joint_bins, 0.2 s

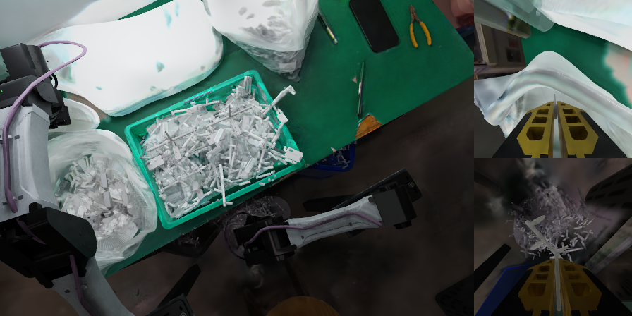R joints 79 200 95 20 3 -60, 64 -34 -466, 7 7 -99, 65 75 10, 4. L joints -10 145 133 -62 -33 8, 552 308 68, 32 51 -80, -13 -81 -56, 4. Camera 152 0 749, 15 -8 -99, -48 -88 0

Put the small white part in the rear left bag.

128 135 138 123 127 128 0 128 128 128 128 128 128 0
